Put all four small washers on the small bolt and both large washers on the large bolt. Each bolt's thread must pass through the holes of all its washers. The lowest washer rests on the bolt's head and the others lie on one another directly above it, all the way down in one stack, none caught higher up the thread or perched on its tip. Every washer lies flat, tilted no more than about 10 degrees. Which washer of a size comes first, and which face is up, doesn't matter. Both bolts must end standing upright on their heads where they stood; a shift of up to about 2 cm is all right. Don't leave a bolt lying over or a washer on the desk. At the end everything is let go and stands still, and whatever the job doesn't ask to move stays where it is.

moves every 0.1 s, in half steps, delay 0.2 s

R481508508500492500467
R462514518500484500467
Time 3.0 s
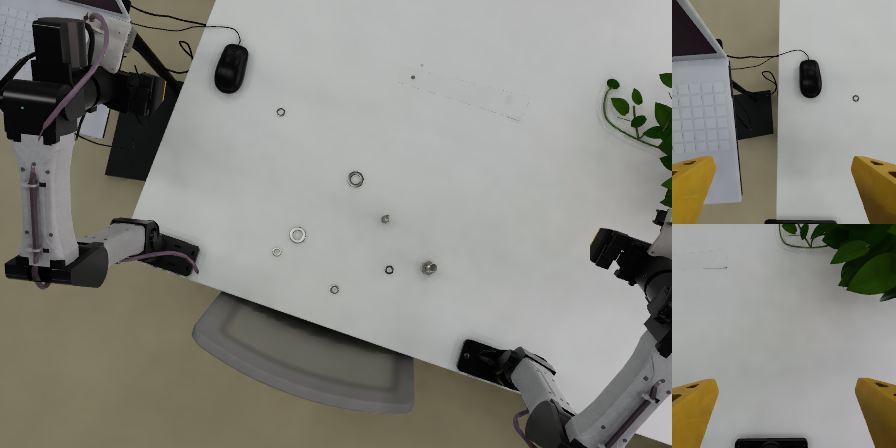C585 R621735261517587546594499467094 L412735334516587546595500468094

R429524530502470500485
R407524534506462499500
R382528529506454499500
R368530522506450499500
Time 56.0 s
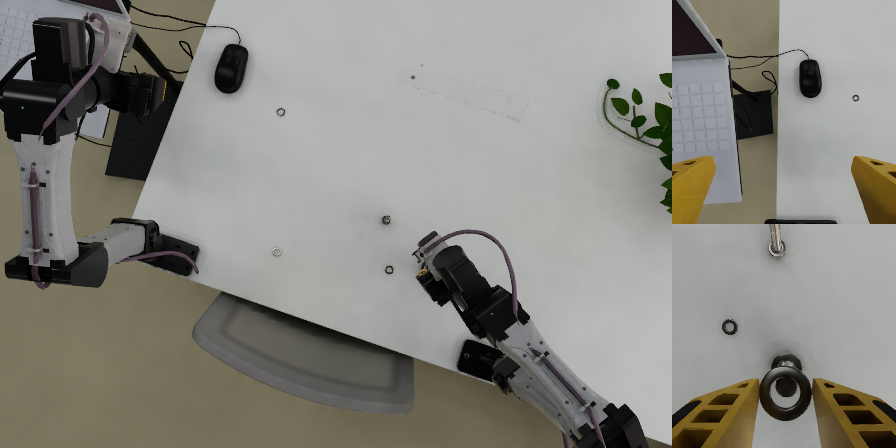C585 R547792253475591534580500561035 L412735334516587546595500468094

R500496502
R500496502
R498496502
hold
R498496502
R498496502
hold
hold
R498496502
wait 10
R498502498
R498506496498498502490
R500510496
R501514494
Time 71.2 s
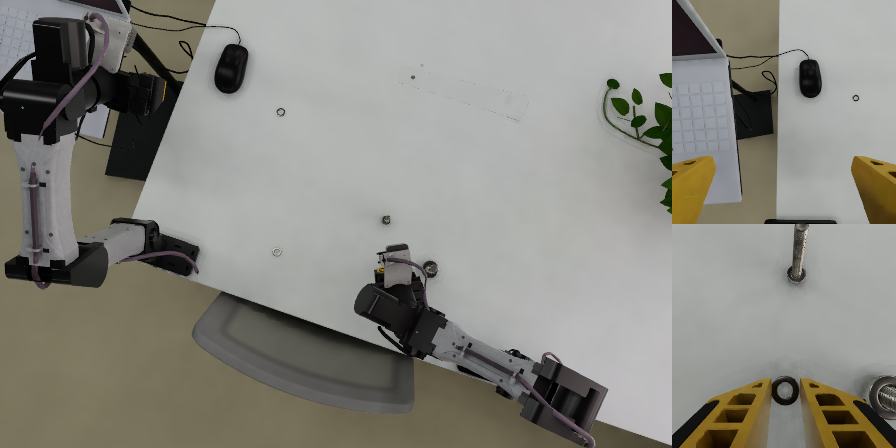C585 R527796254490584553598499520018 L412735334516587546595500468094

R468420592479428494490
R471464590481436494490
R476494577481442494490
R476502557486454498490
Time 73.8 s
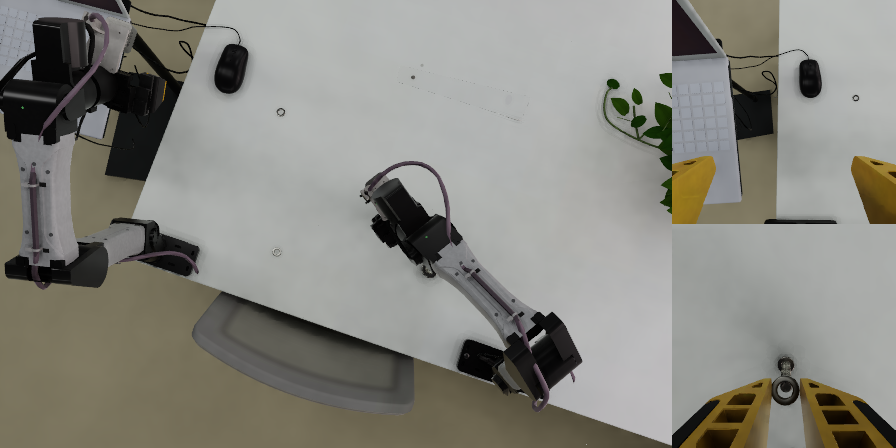C585 R524793280479594528579499562018 L412735334516587546595500468094

R502506500
R504510500
R504512498
R505512493
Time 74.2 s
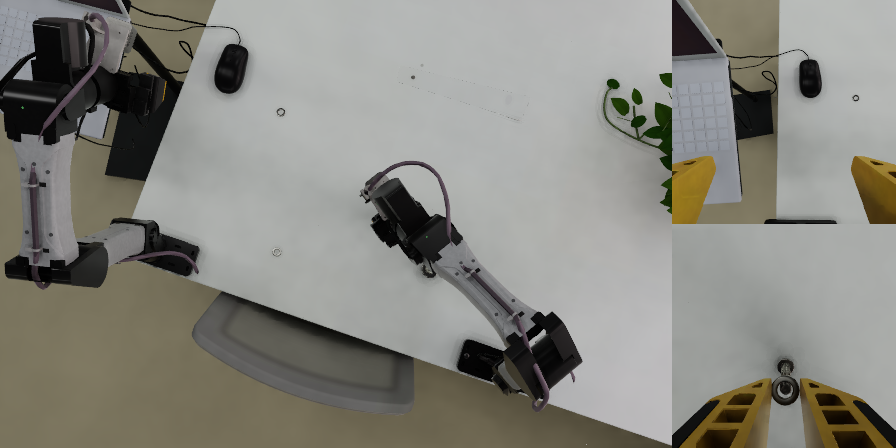C585 R524793280479593529579499561018 L412735334516587546595500468094

R507512491
R507512489496500498490
R507508491
R505504493
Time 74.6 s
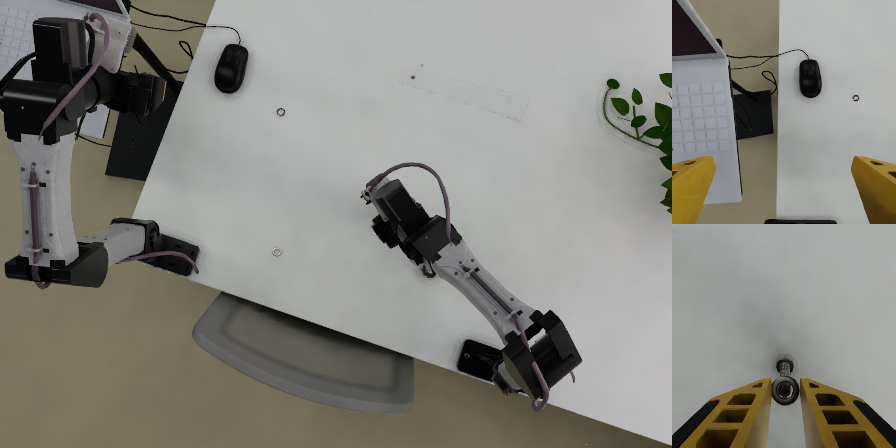C585 R525795279479594528579499561018 L412735334516587546595500468094

R506504495
hold
hold
R502504498500500498490
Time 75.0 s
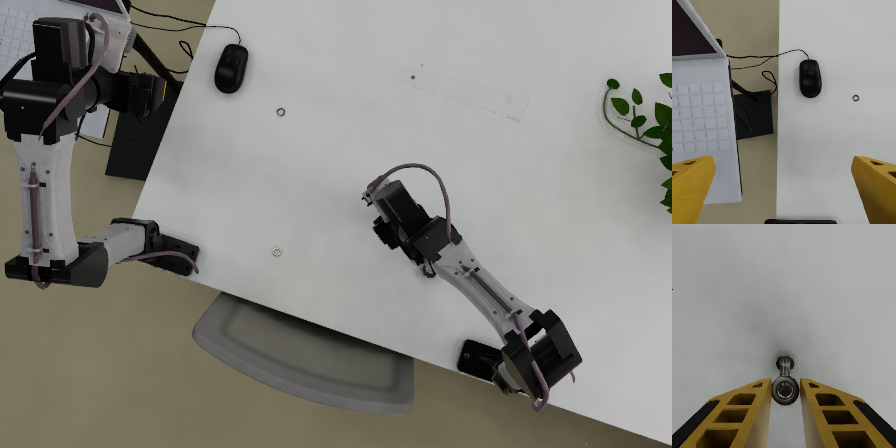C585 R525796279479594527579500562018 L412735334516587546595500468094

R502510498498500496490
R502514496
R502516496496500496490
R502512496
R502506498
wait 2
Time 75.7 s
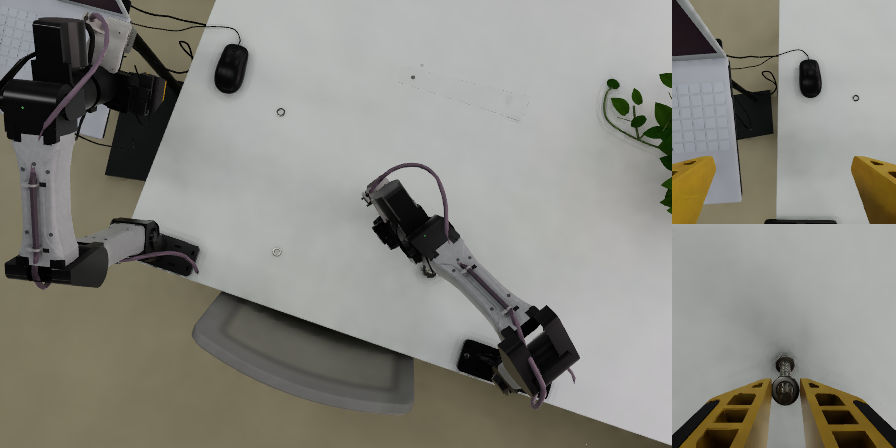C585 R526798279480595525579500562018 L412735334516587546595500468094

hold
R500504500500500500490
R500508500502500502490
R500514500
R502518500502500504490
R500518500
R502514498502500502490
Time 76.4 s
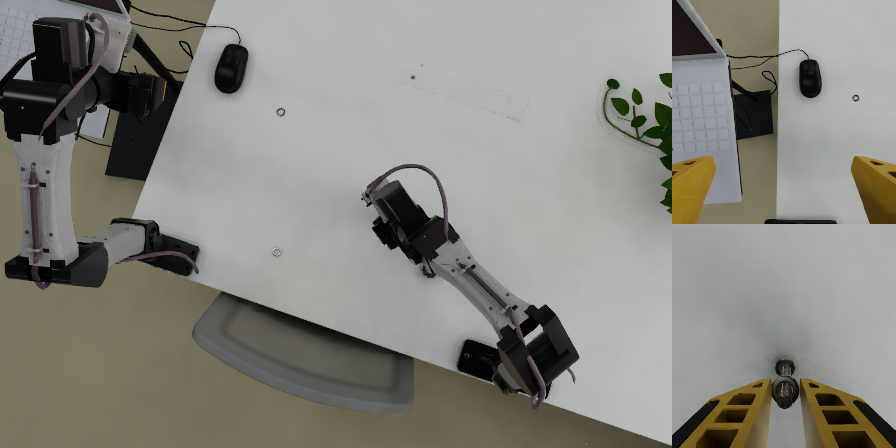C585 R525800279479594527579500562018 L412735334516587546595500468094

R500514498502500502490
R500516498504500504490
R500518498
R502516496502500502490
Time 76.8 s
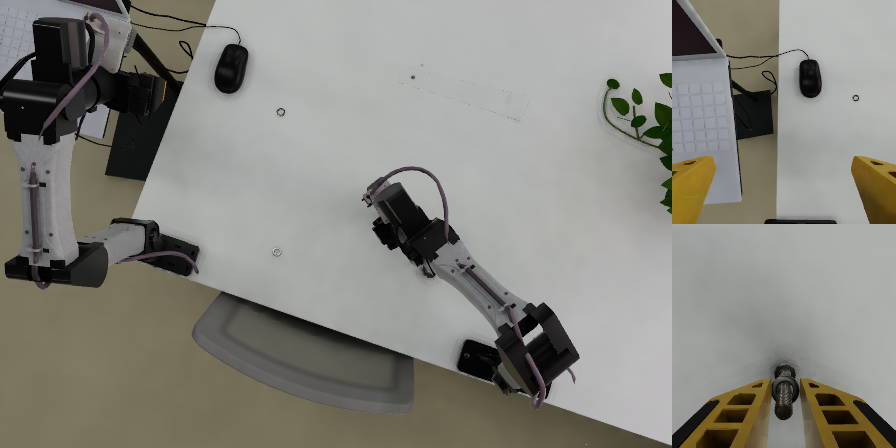C585 R525802279477593529579500562018 L412735334516587546595500468094

R500514500504500504490
R500516500504500504490
R502514498
R502508496
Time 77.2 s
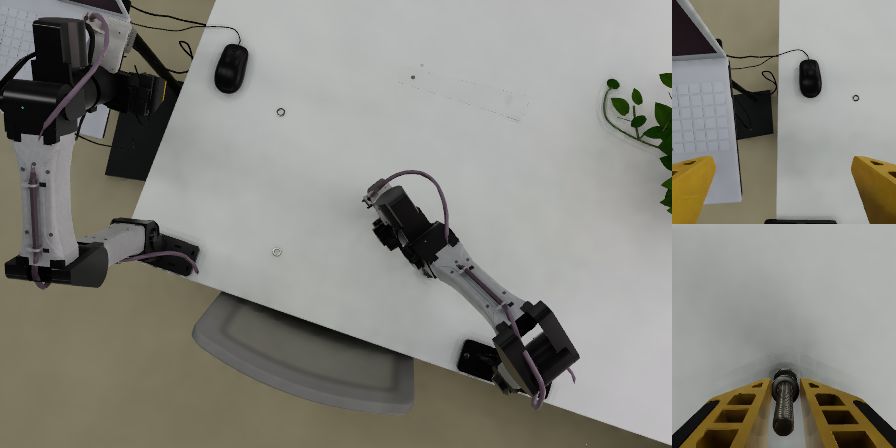C585 R525805280475592531579501562018 L412735334516587546595500468094

R502504498
hold
hold
R500502500502500500520
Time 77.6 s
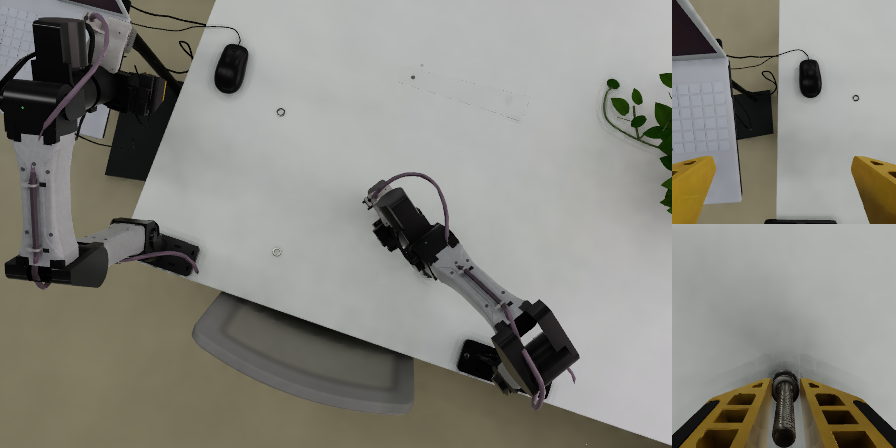C585 R525806279475592531579501562018 L412735334516587546595500468094

R500502500502500500520
R500500500502500500516
hold
hold
hold
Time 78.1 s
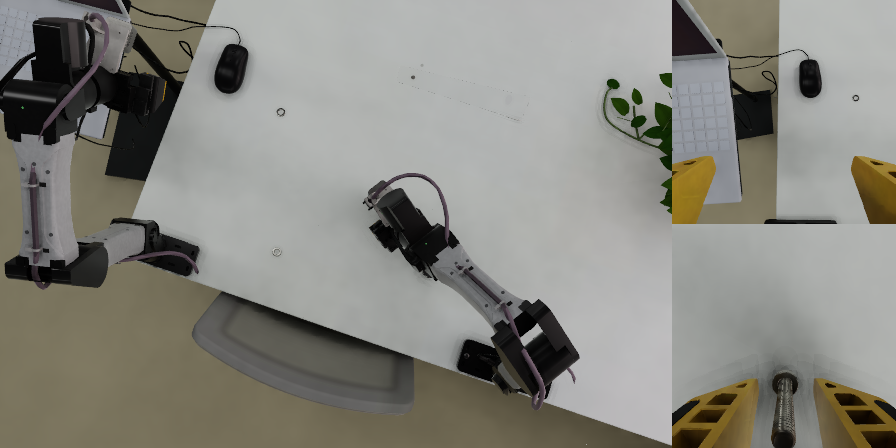C585 R525807279475592531579501562037 L412735334516587546595500468094

R491474511507500505500
R482450522513500509500
R482428522513500509500
R482408522513500509500
R466380518513496511500
R449364514515492512500
R407380496518482514500
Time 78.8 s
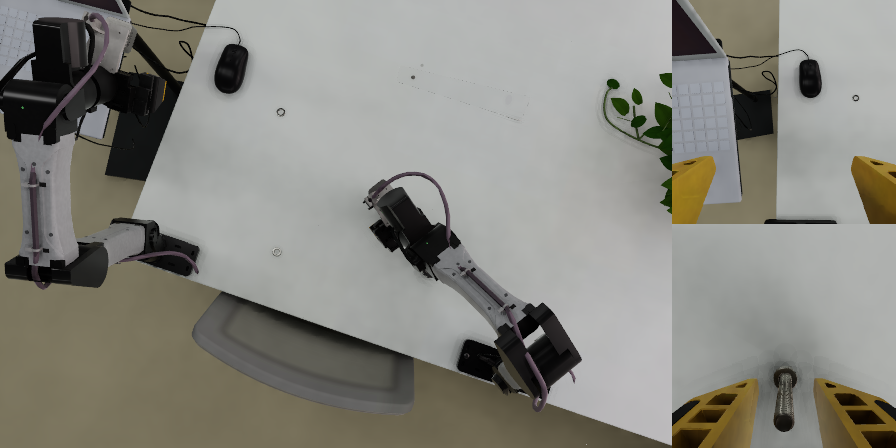C585 R524799280475592531579500562037 L412735334516587546595500468094

R369404476518470516500
R349434458514466515500
R348460456511466511500
R352486454507468509500
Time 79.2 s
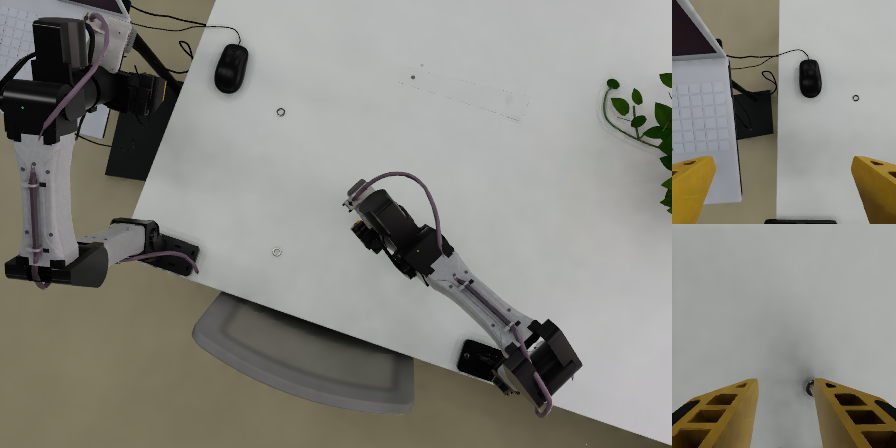C585 R508786277464587534569500572037 L412735334516587546595500468094

R352492454507470509500
R348496456509472513500
R347502458509474513500
R371530464507480511500
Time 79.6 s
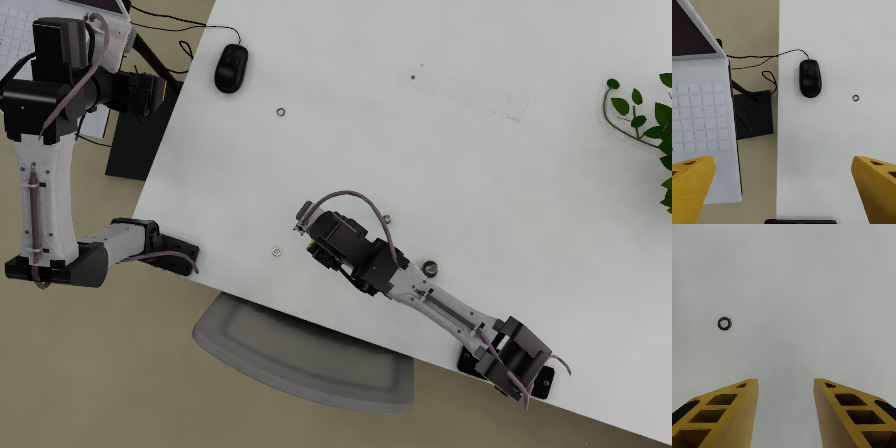C585 R484788268456585529556500583037 L412735334516587546595500468094

R394552469505484510500
R436564481503490506500
R461562490503494506500
R479546494503498506500
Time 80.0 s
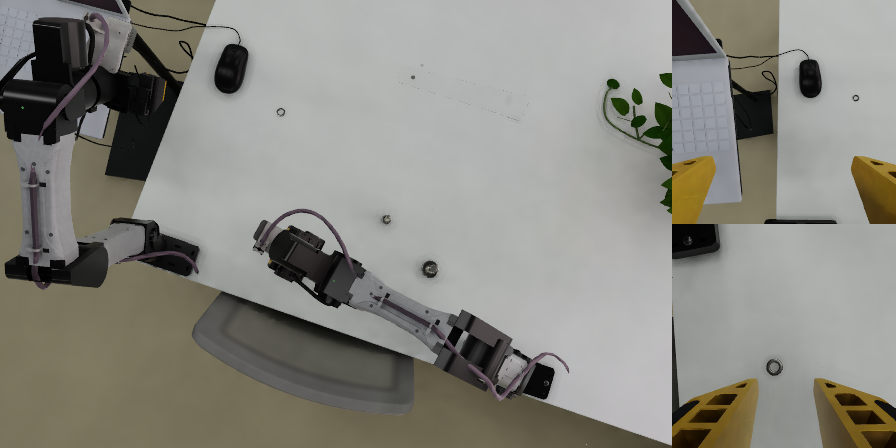C585 R467798263449582527547500588037 L412735334516587546595500468094

R495548490
R501544488
R499536488
R497522490
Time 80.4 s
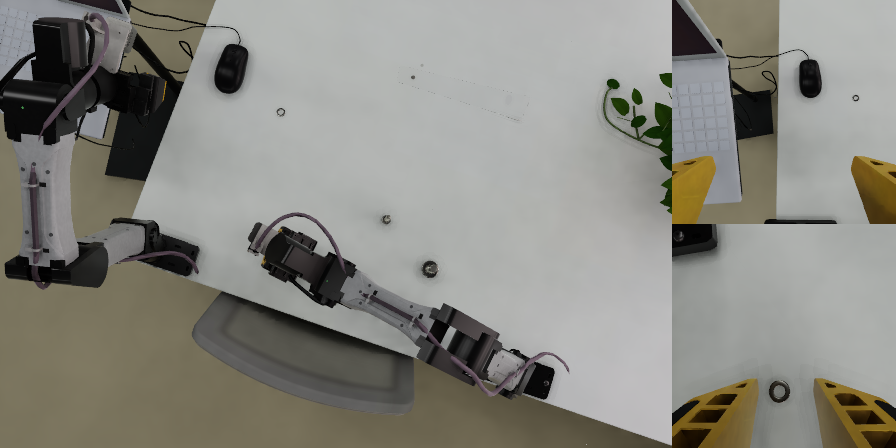C585 R465804264446579528547500588037 L412735334516587546595500468094

R495514490
R497512490
R497512490
R497512490
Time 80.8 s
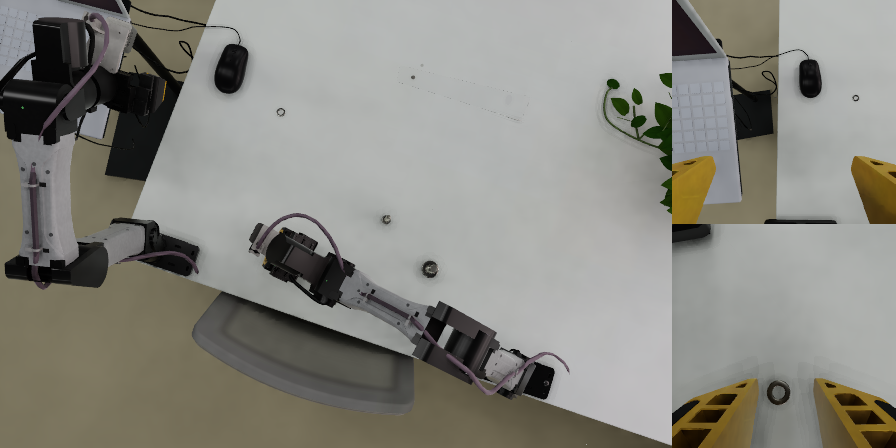C585 R465805264446580528547500588037 L412735334516587546595500468094

R497510490
R497506492
R498502496
hold
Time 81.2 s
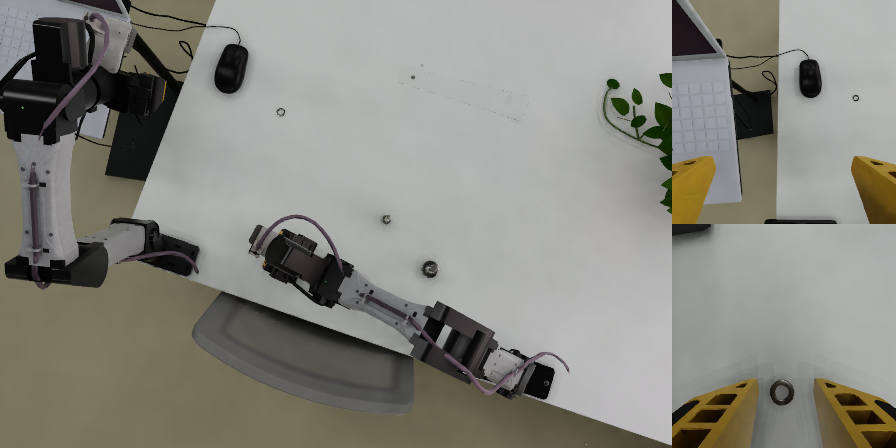C585 R465807262447580527546500589037 L412735334516587546595500468094

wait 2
R502504500500500498500
R502510500
R504512498
R504514498498498496500
R506514495
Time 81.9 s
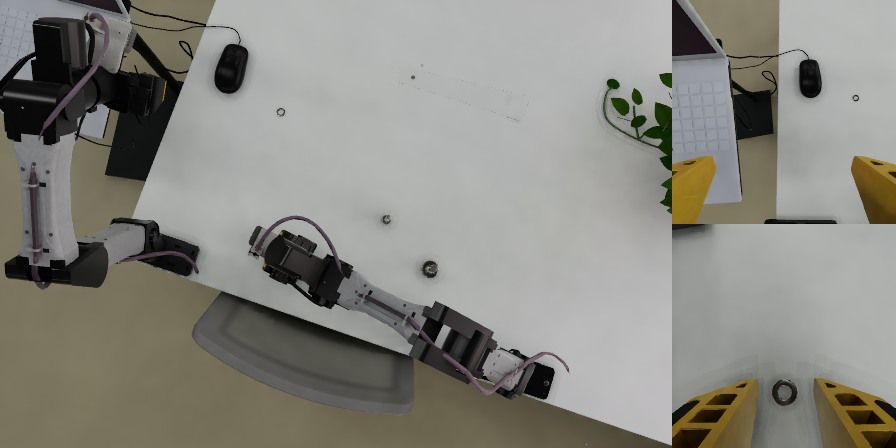C585 R465808262447581527546500589037 L412735334516587546595500468094

R504514498
R504512498500500496500
R506512497
R506514497500500496500
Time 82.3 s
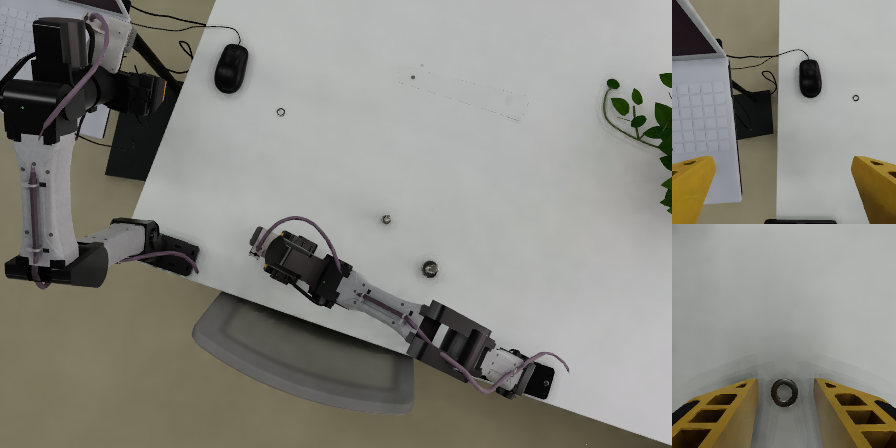C585 R465810262448581526546500589037 L412735334516587546595500468094

R504512498498498496500
R504514498
R506518497497498494500
R506522499497500494500
R500500500500500500500
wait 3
R500500500500500500463
R500502500500500500463
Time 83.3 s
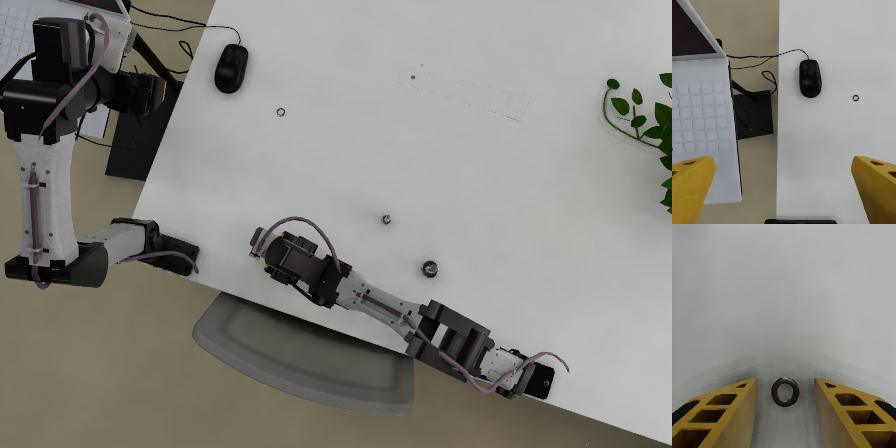C585 R465811262449582526545500589037 L412735334516587546595500468094

R500502500500500500483
R500502500500500500483
R500502500500500500483
R500502500
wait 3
R488470505503500506490
R477440511505500513490
R477420509505500512490
R477398509505500510490
R489362513505502508490
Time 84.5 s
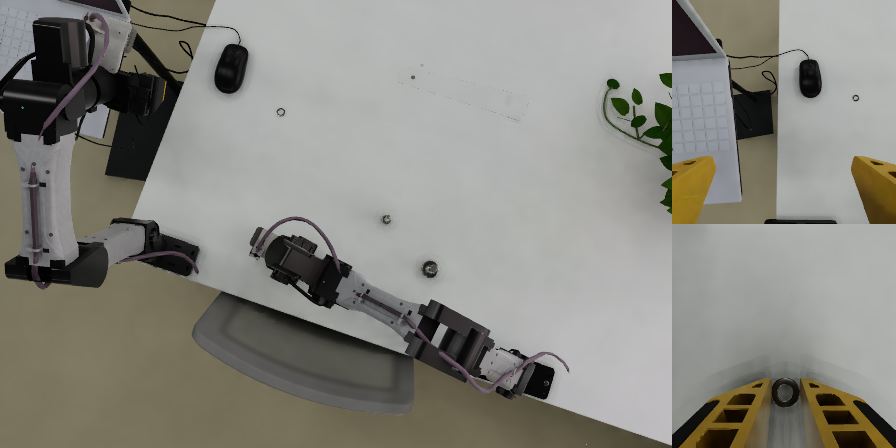C585 R465811262449582526545500589018 L412735334516587546595500468094

R500330520505504510490
R534312535505510510490
R559308548505514512490
R595338560505522508490
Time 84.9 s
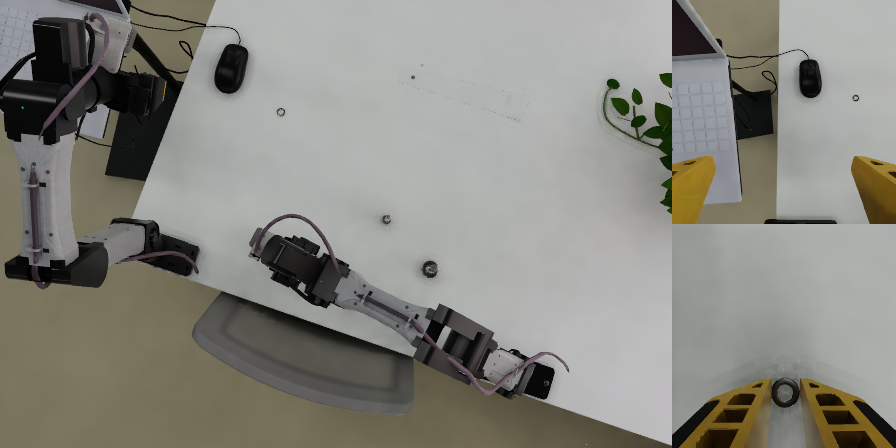C585 R469801260457587522545500589018 L412735334516587546595500468094

R616370568502526504490
R631408562500530498490
R643440553495530492490
R644462547493532491490
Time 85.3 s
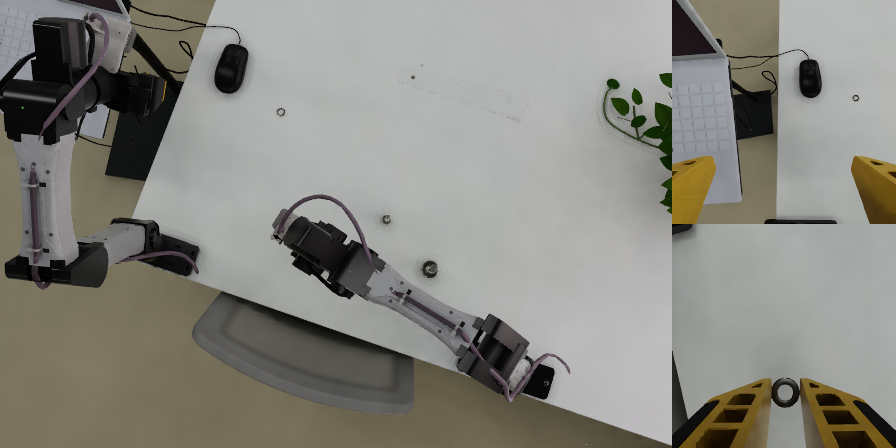C585 R487784268462589526556500583018 L412735334516587546595500468094

R640468545495532492490
R623470539498530496490
R608472535500526498490
R583478525502522500490
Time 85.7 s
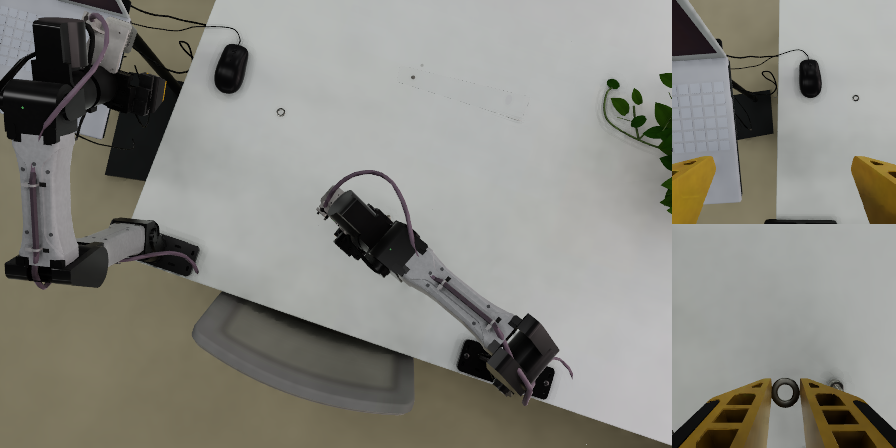C585 R510785275475594524569500572018 L412735334516587546595500468094

R566486519502518502490
R543490511504512502490
R527488511506508503490
R515488510509506505490
